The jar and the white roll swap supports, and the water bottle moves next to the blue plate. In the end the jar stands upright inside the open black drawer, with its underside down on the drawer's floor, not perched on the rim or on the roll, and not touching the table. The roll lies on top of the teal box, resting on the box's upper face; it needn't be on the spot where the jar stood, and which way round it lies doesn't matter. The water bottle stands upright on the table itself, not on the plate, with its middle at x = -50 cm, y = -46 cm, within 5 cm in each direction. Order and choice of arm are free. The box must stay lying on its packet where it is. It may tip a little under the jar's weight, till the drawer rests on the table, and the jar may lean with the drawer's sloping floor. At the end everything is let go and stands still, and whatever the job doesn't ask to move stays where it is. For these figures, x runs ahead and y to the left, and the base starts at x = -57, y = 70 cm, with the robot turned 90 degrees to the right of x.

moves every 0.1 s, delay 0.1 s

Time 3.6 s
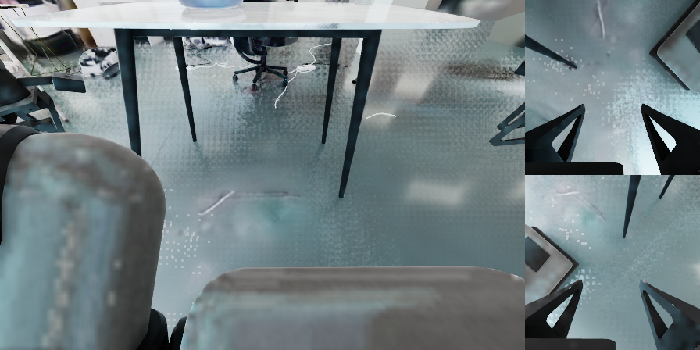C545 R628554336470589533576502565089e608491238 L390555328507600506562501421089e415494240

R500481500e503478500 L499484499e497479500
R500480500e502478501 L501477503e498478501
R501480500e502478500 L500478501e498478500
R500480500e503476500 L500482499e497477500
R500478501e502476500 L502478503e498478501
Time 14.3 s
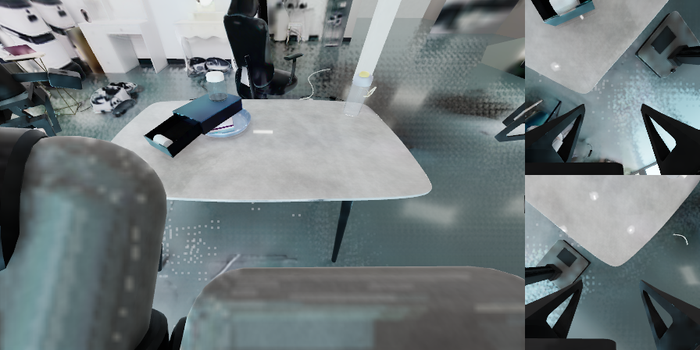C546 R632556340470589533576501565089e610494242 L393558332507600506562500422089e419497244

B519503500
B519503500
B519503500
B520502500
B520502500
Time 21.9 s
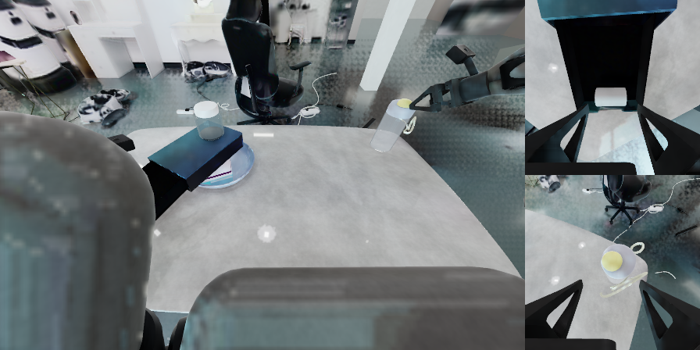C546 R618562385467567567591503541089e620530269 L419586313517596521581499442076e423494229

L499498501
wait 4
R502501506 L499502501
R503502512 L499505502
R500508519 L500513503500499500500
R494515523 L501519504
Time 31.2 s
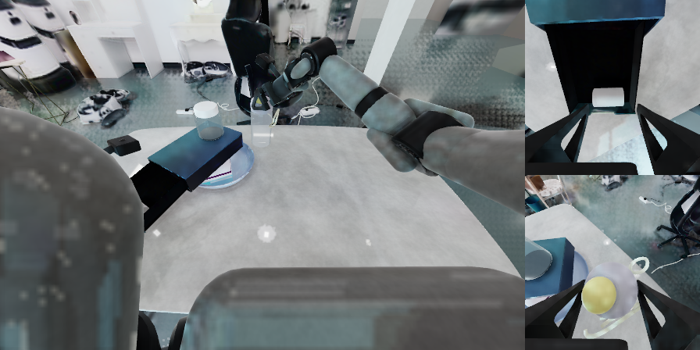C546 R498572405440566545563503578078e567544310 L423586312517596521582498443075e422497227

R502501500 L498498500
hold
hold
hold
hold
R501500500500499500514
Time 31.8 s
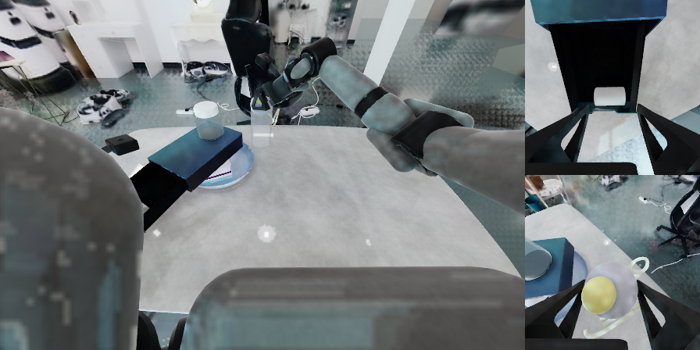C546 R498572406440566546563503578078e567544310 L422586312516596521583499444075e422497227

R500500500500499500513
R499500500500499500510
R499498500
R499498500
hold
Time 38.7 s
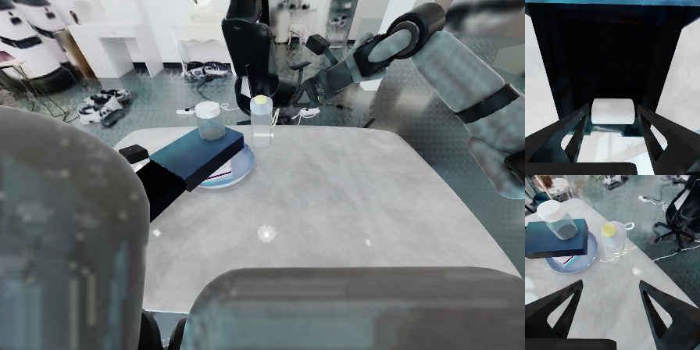C546 R528557380440566545562503579089e600543294 L421596317515596522584499445075e418502235

L498503501
L498503501
L498503501
L499502500
hold
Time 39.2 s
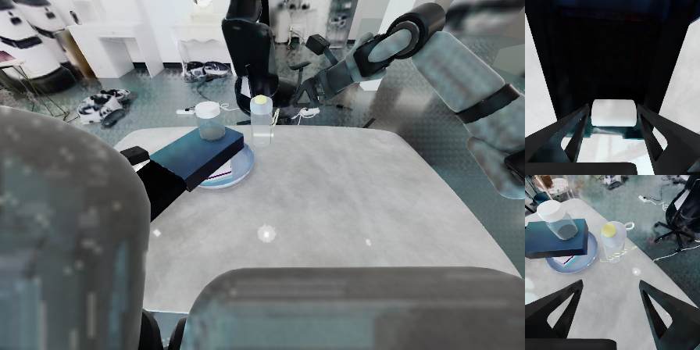C546 R528557380440566545562503579089e600543294 L421597317515596522584500445075e418502235

hold
hold
hold
L500499500500500500471
L500499500500500500471
L500499500500500500483
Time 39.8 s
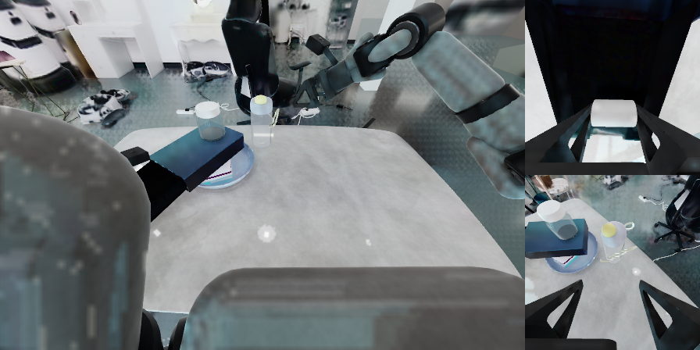C546 R528557380440566545562503579089e600543294 L421597317515596522584500445060e418502235

L500499500500500500492
L500499500500500500492
L500499500500500500492
L500494500
L500489500
L500479500
L500470500
L500474501
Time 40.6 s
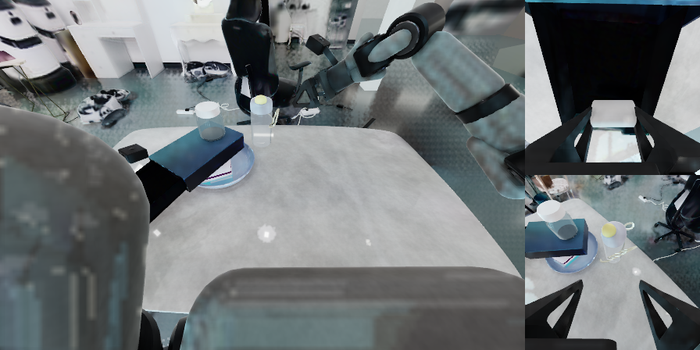C546 R528557380440566545562503579089e600543294 L421594317515596522584499445055e418501234

L500483499
L501491498
L501494499
L501495499
L502496499
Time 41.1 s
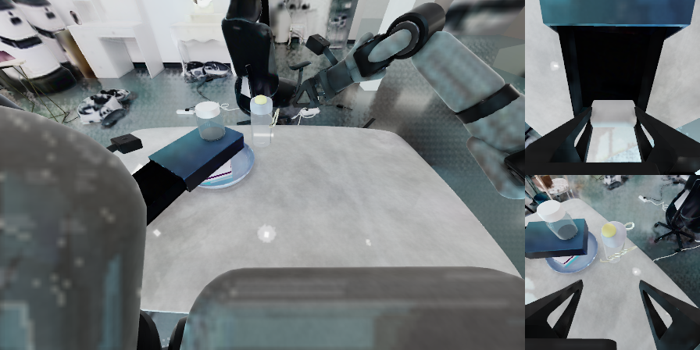C546 R528557380440566545562503579089e600543294 L420589317515596522584500445055e419500232

L501496499
L501496499
L501496500
L501497500
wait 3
L500492500
L500486500
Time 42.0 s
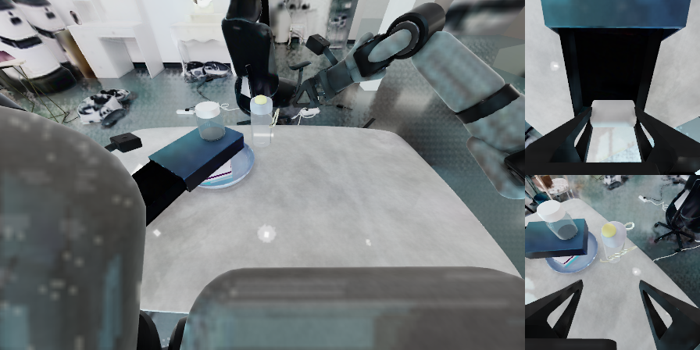C546 R528557380440566545562503579089e600543294 L421588317515596522584500445055e419499231

L502469505
L506457509
L509466514500511504490
L511485514499522508490
L515499514497527510490
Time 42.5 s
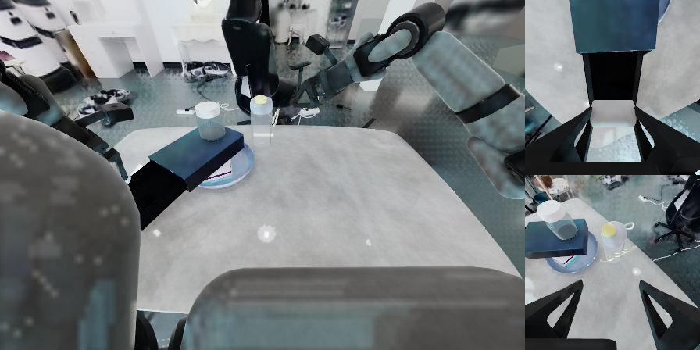C546 R528557380440566545562503579089e600543294 L422572321512597521579504438055e420498230

L515503514496528510490
L515503518497528511490
L517505519497527510490
L519506520497528510490
L518505520497528510490
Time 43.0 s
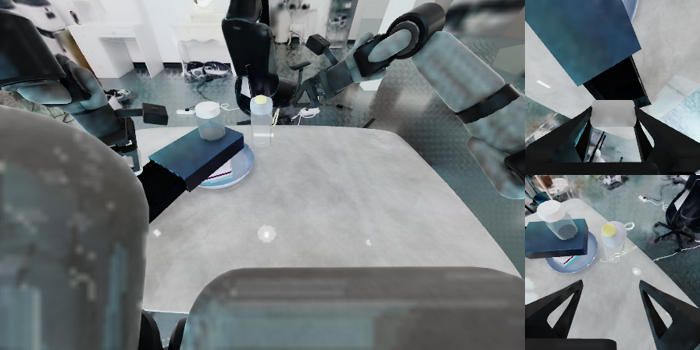C546 R528557380440566545562503579089e600543294 L428571329499599513539512409055e417501238

L518505520496528510490
L518505520496528510490
L519506520497528510490
L518506520497527510490
L517505520497526509490
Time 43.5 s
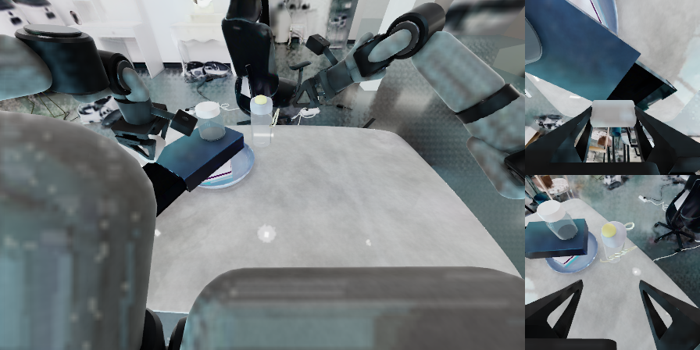C546 R528557380440566545562503579089e600543294 L435571340485598512488510401055e413508249

L515505519497524509490e501513521
L510505513497521508490e504506515
L510497512499519507490
L508492516503514505490
L506506511500509503490
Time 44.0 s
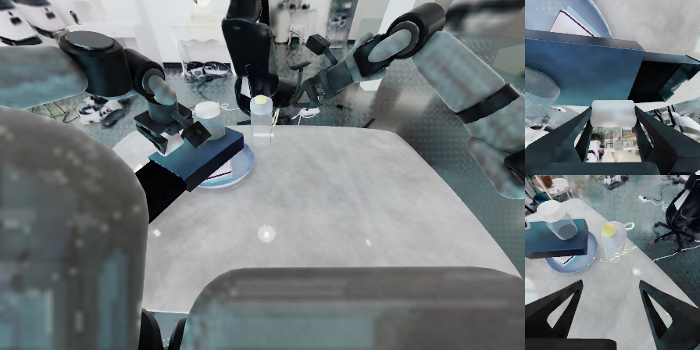C546 R528557380440566545562503579089e600543294 L441572347475596515451501413055e413514257

L506516508499505502490
L505523506
L503522502
L502516501e502500504
L501508501e503497502
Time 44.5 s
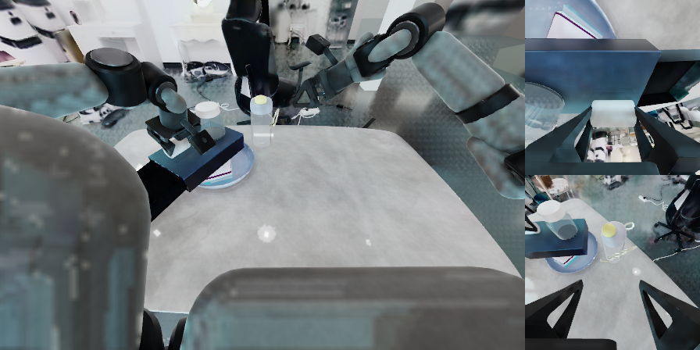C546 R528557380440566545562503579089e600543294 L442579349473595515446498416055e413518260

L502498505
L502497505
L501500503
L501500502
L501500502
L501500502
hold
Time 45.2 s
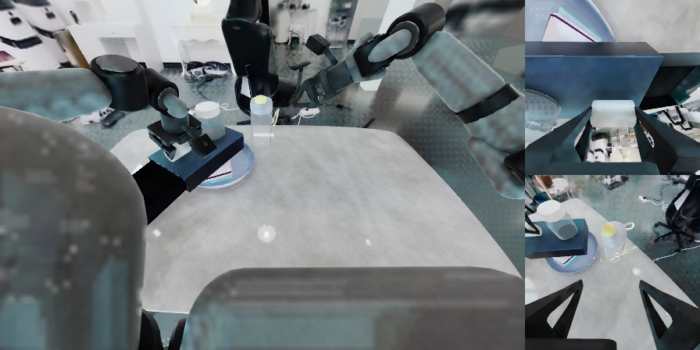C546 R528557380440566545562503579089e600543294 L443580349474595515446498416055e413517261

hold
hold
hold
L501500500500500500523
L500500500500500500523
L500499500500500499516
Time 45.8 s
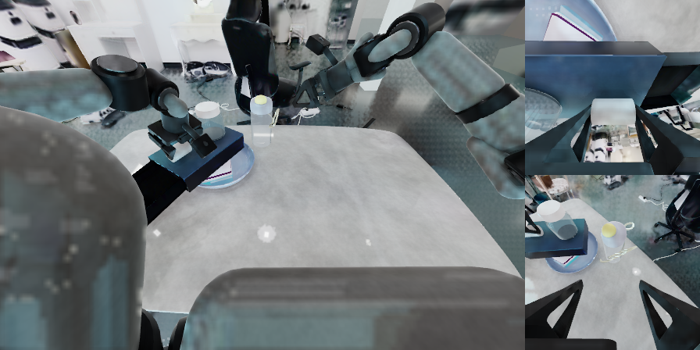C546 R528557380440566545562503579089e600543294 L443580349474595516445499416068e413517261

hold
hold
hold
hold
L500493499
L500486500
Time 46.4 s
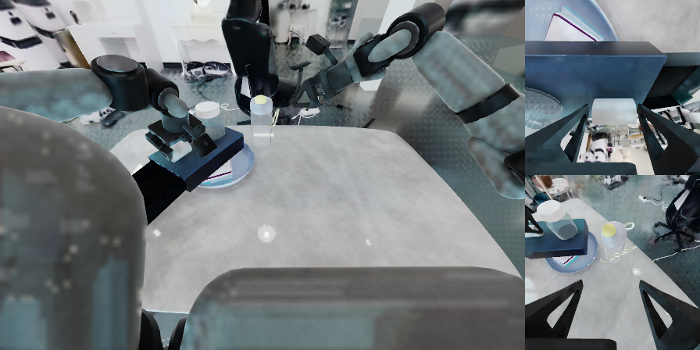C546 R528557380440566545562503579089e600543294 L443580349474595516445499416076e414517261

L499471501501498500513
L497460500501496499513
L497461500504487493508
L497468500506479487500
L498472500506477485500
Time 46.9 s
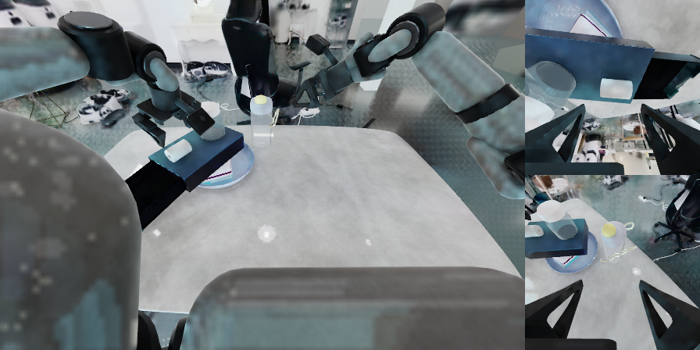C546 R528557380440566545562503579089e600543294 L443567350481597517457507410088e414512259

L501472501507478485500
L505473507507477485500
L508477511506477485500
L514485517502478485500
L516490521498478485500
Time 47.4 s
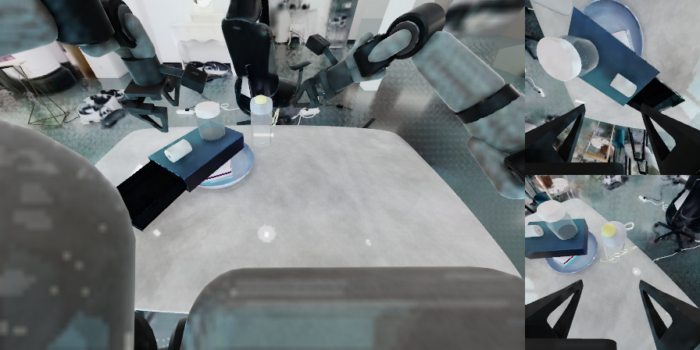C546 R528557380440566545562503579089e600543294 L444555353499597522503522403088e415509257

L522495526496479483500
L526497528496479483500e516508540
L526499528496480484500e519506538
L526497529497481486500
L522496525498485488500
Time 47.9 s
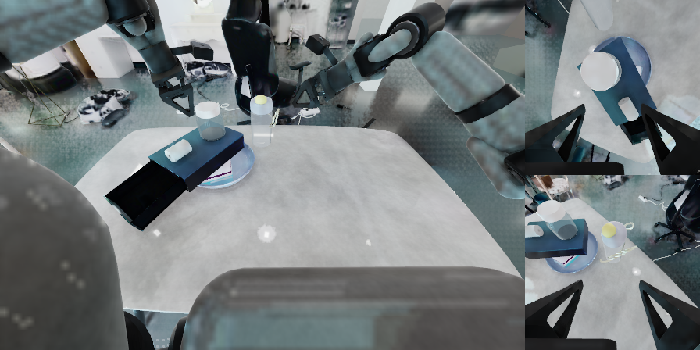C546 R528557380440566545562503579089e600543294 L452554366518596520547509412088e420514274

L519497519499489490500
L513499512499492494500
L508500508499495496500
L505501504
L502501501e503495501
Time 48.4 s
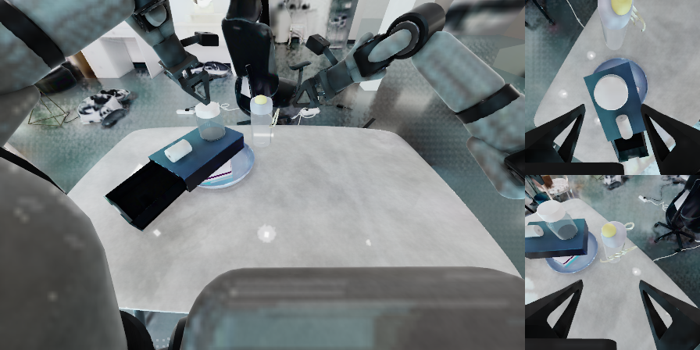C546 R528557380440566545562503579089e600543294 L458553374527594522562501421088e426517283

L501500500e502495499
L500498500
L501496501
L501496501
L501498500
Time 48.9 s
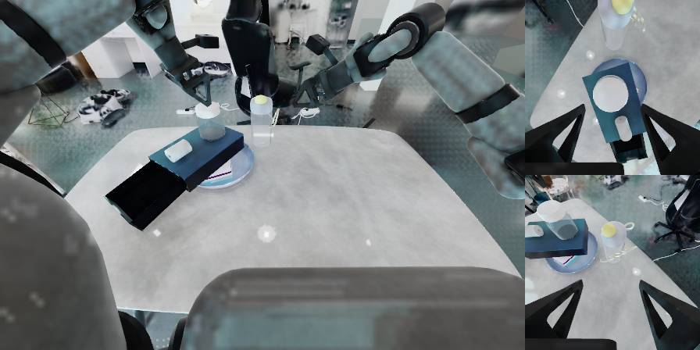C546 R528557380440566545562503579089e600543294 L458554374527594522563500422088e426517283

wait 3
L501503502
L502507505
L505516507
L506523509499500500500
L506524506
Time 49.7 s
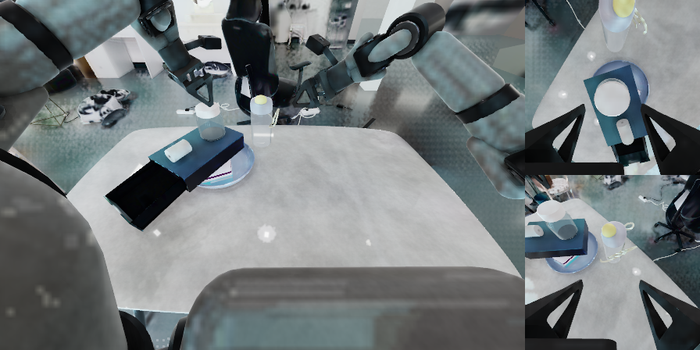C546 R528557380440566545562503579089e600543294 L460556376527594523562501422088e427518285

L504520504
L503514502
L502509502
L503504501
L501502501
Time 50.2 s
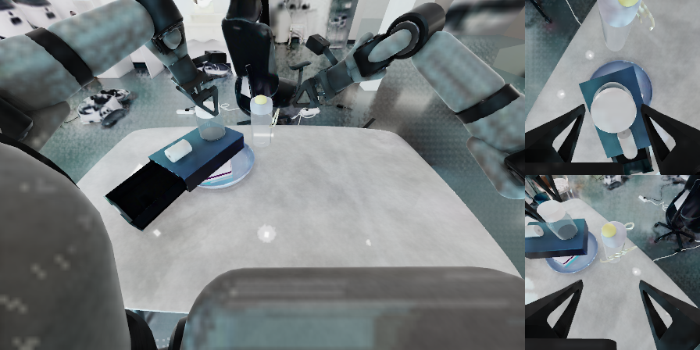C546 R528557380440566545562503579089e600543294 L461563377527594521562500422088e427522287

L500503500500500500466
L500503500499500500466
L500502500499500500479e502496500
L501501501500500500490
L500501500500500500490
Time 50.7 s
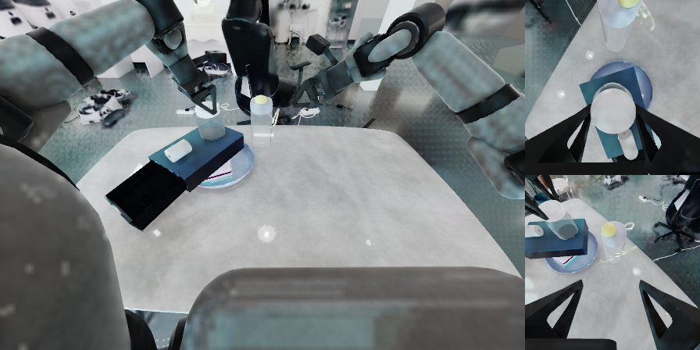C546 R528557380440566545562503579089e600543294 L461563378527594522562500422066e428522287

L500500500500500500490
L500496500
L500491500
L500478500
L500465500
L501458502
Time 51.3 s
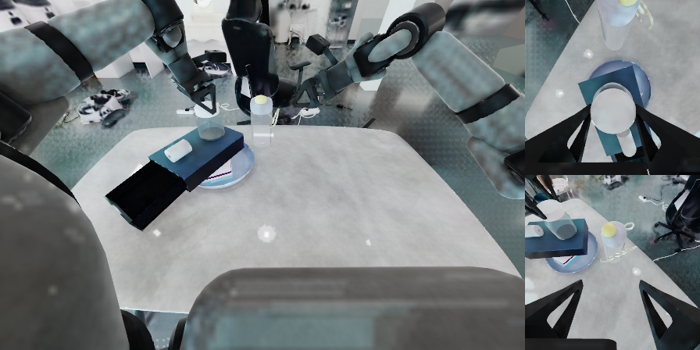C546 R528557380440566545562503579089e600543294 L461561377527594519562498422066e429519287

L502461501
L502474500
L502483500
L502490500e505488498
L502493500e504490498
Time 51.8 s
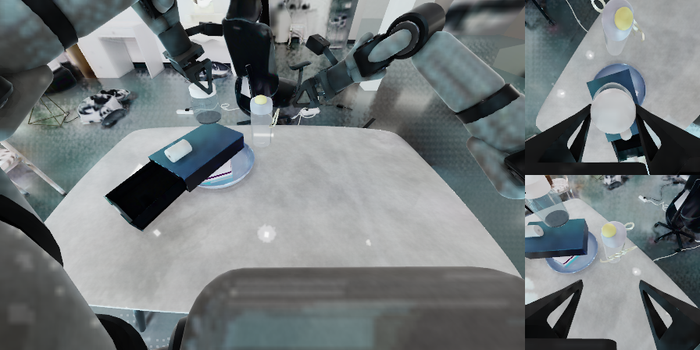C546 R528557380440566545562503579089e600543294 L461549377527594521563499422066e431513287

L501492501
L500492502
L500493501
L501494501
L501495501
